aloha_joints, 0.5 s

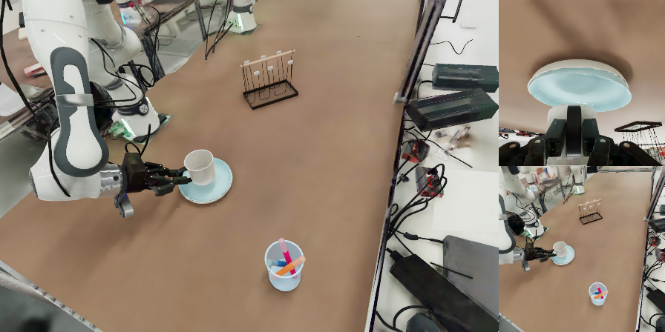R joints -17 26 -39 -128 62 98 24, 397 -225 100, 41 71 -57, -87 50 -1, 18. Camera 889 -582 738, -36 56 -75, 89 43 -11
[-0.302, 0.454, -0.682, -2.233, 1.090, 1.703, 0.416, 0.28]

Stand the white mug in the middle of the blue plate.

[-0.306, 0.481, -0.676, -2.242, 1.106, 1.709, 0.392, 0.00]
